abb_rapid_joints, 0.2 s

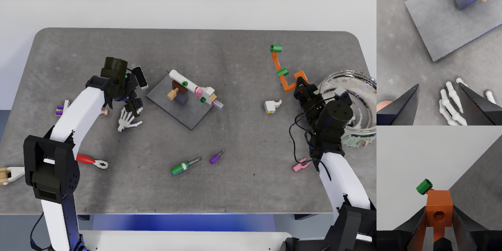R joints -10 85 49 28 -16 51, 470 -339 240, 98 9 -18, -9 -62 -78, 26. L joints -13 118 98 -37 8 54, 505 167 101, 44 -24 -86, -85 -40 -33, 42. Camera -1 4 928, 43 -2 -90, 0 -100 2
T_ROB_R: MoveAbsJ [-10.3,84.8,49.3,27.8,-15.8,50.7], vmax, fine, tool0;
T_ROB_R: g_MoveTo 26.0;
T_ROB_L: MoveAbsJ [-13.0,118.3,97.5,-37.2,7.6,54.5], vmax, fine, tool0;
T_ROB_L: g_MoveTo 42.3;

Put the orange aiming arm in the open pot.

T_ROB_R: MoveAbsJ [-13.7,83.5,52.2,20.1,-3.6,37.4], vmax, fine, tool0;
T_ROB_R: g_MoveTo 0.0;
T_ROB_L: MoveAbsJ [-8.7,128.7,116.4,-60.1,-0.2,68.6], vmax, fine, tool0;
T_ROB_L: g_MoveTo 43.0;
